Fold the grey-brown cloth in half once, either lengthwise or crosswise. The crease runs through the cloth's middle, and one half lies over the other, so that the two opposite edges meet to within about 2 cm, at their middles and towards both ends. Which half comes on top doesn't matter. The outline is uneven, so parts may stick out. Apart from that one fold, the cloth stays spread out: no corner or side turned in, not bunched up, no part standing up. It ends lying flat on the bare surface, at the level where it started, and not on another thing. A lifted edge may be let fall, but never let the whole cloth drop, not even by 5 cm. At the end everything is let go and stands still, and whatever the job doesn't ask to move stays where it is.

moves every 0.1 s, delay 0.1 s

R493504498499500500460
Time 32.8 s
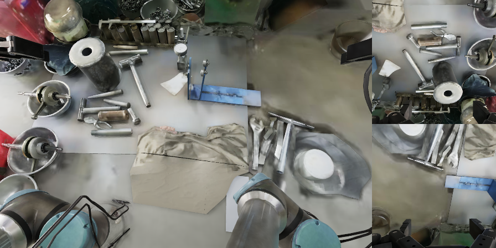C567 R591583322500588548400499503087 L408581328502586551400500504088

R487508496498500500460
R468520491495500500460
R452530486492500500490
R434541480490500500469
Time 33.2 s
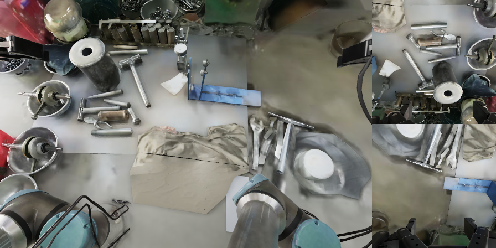C567 R588585321500589547400499503066 L408581328502586551400500504088

R422549476488501500485
R414554474486501500500
R411557472485501500500
R409559471484501500500
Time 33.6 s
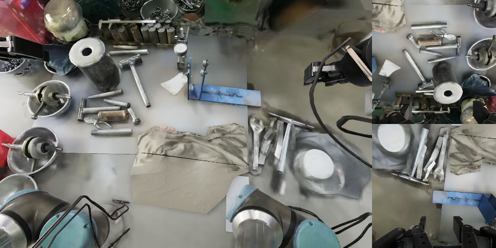C567 R570596316500593538400498504044 L408581328502586551400500504088

R408560471484501501500
R408561470483501501500
R408561470483501500500
R408561470482500500500
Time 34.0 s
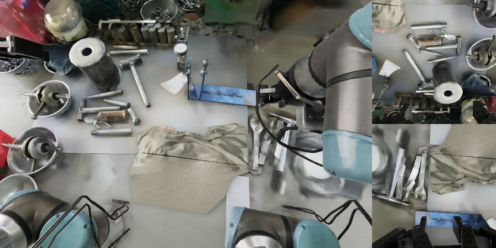C567 R548610310499597525400498505043 L408581328502586551400500504088

R408562470481500500500
R408563470481500500500
R408563469480501500500
R409564469479501500500
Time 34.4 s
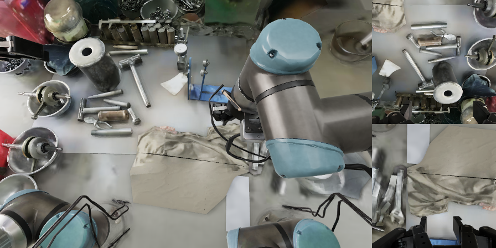C567 R525625303499600509400498505043 L408581328502586551400500504088

R409565469478501500500
R409565470477501501500
R410565470476501501500
R411567470475501501500
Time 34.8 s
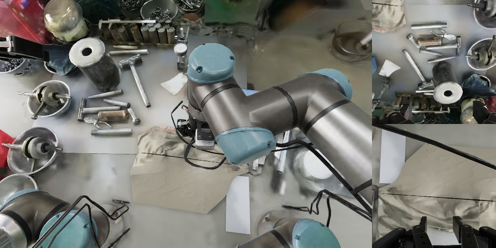C567 R504640296498600491400499506043 L408581328502586551400500504088

R412568470473501501500
R417567471472501501500
R422566472471501501500
R433559476477501501500
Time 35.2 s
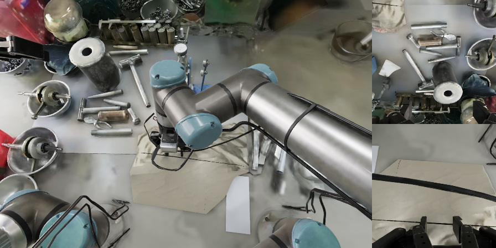C567 R483656289497595469400499507043 L408581328502586551400500504088

R443553479483501500500
R458541485490501500500
R469531489495501500500
R480520493
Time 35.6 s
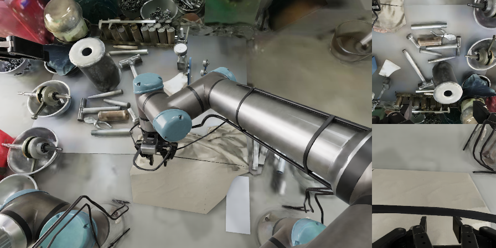C567 R469669284496589454400500508043 L408581328502586551400500504088

R488512496
R493506498
R496503500
R498501500
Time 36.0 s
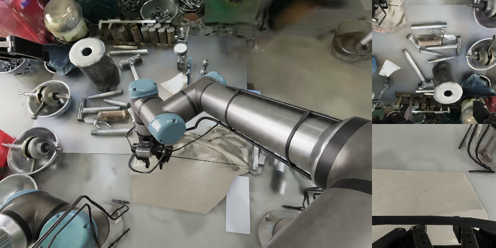C567 R465673283496588453400500508043 L408581328502586551400500504088

hold
hold
hold
hold
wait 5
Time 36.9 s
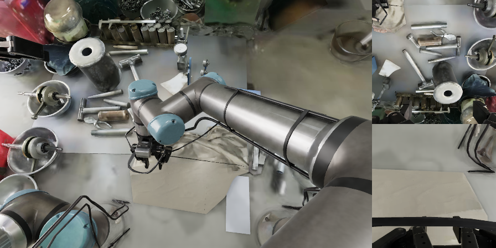C567 R465673282496588453400500508043 L408581328502586551400500504088

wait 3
R499504499
R498508497500499500500
R496516495
R496524492500498500500
R496528492
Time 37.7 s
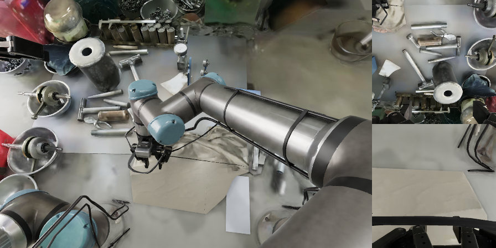C567 R464674283496588454400500508043 L408581328502586551400500504088

R497529493
R498525495
R499521496
R500514497
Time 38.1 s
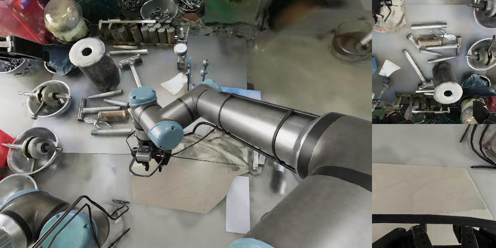C567 R463680281496589454400500507043 L408581328502586551400500504088

R500509497
R500506497
R500504498
R500503498
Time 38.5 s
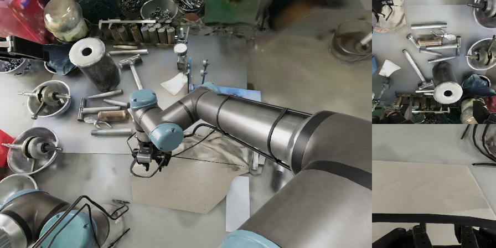C567 R463683281497589454400500507043 L408581328502586551400500504088

R500502498
R500502498
R500502498
R500502498
R500502498
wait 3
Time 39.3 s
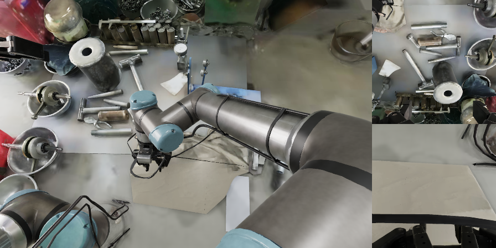C567 R463684280497588453400500507043 L408581328502586551400500504088

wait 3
R500500501
R500501501
hold
R500502501
R500502501
R500502501
R501503500
R501503500
R501503500
R500500500
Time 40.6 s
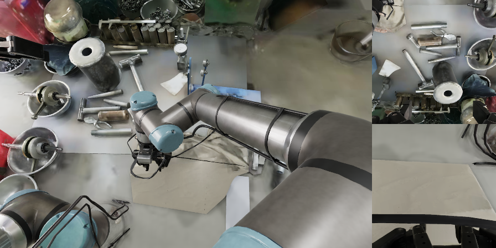C567 R463684280497588453400500507043 L408581328502586551400500504088

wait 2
R500498500
R500497500
R500496500
R500495501
R499494501
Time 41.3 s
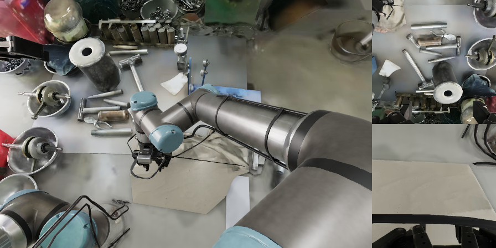C567 R463684280497588453400500507043 L408581328502586551400500504088

R499495502
R499495502
R499495502
R499495502500500500477
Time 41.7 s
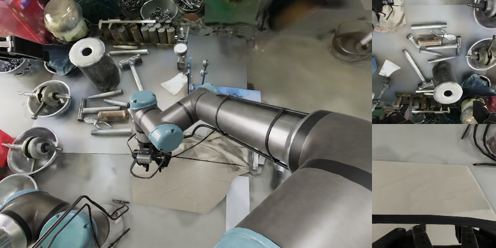C567 R463684280497588453400500507043 L408581328502586551400500504088

R499495502500500500477
R500496502501500500460
R500497502501500500460
R500497502501500500468
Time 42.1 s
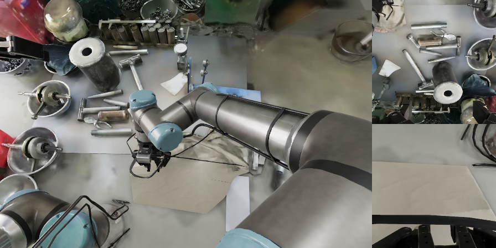C567 R463683281497588453400500507020 L408581328502586551400500504088

R500498502501500500479
R500498501500500501490
R500498501500500501491
R500498501500500501491
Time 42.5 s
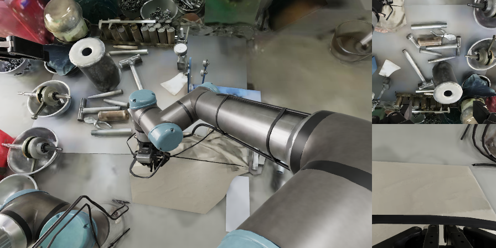C567 R463683281497588453400500507009 L408581328502586551400500504088

hold
hold
hold
R500494501
R500490500
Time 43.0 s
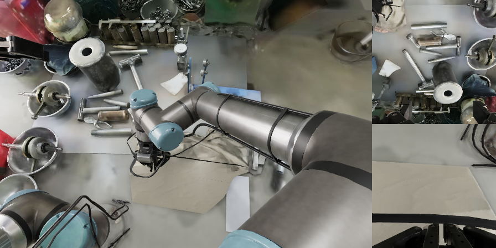C567 R463682281496588453400499507009 L408581328502586551400500504088

R500476500
R500463499
R505444497501500501491
R510429495501500503491
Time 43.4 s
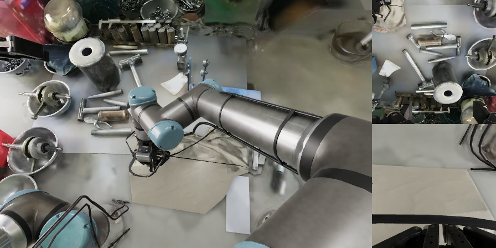C567 R463677281496588453400499507009 L408581328502586551400500504088

R525423491501500508491
R539421488502500513491
R556432486502500518491
R571444483503500522491
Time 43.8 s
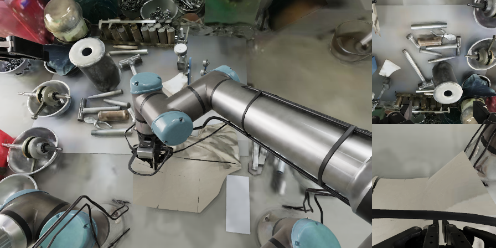C567 R468660279491588454400493507009 L408581328502586551400500504088

R582462482503500525491
R589477482504500527491
R591497483504500528491
R591513483504500528491
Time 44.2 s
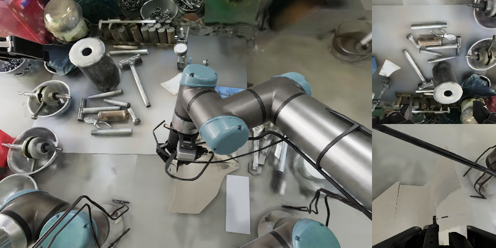C567 R488648276473586456404473506009 L408581328502586551400500504088

R585531485504500526491
R579544486504500524491
R566553488503500520491
R555557490502500516491
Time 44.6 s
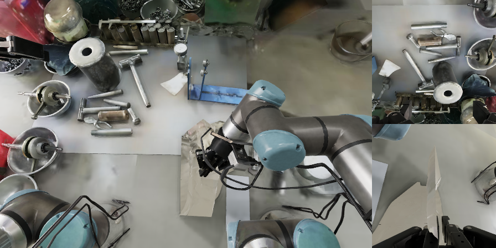C567 R509654273455579459412453505009 L408581328502586551400500504088

R542554491501500511491
R531550493501500507491
R521540495500500504491
R514531496
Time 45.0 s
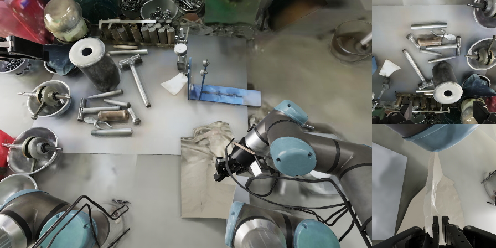C567 R521668271446574460418443504009 L408581328502586551400500504088

R508520498
R505512498
R502506499
R501503499
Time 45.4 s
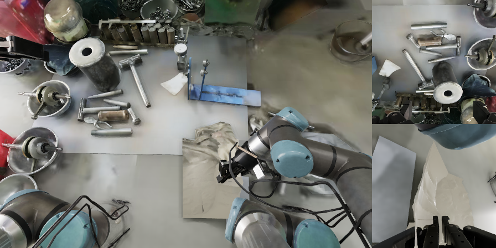C567 R523673270446574461419442504009 L408581328502586551400500504088

hold
hold
hold
hold
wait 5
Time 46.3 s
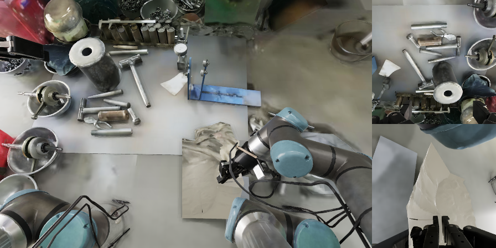C567 R523673270446574460418442504009 L408581328502586551400500504088

hold
hold
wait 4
R500499500500500500519
R500499500500500500519
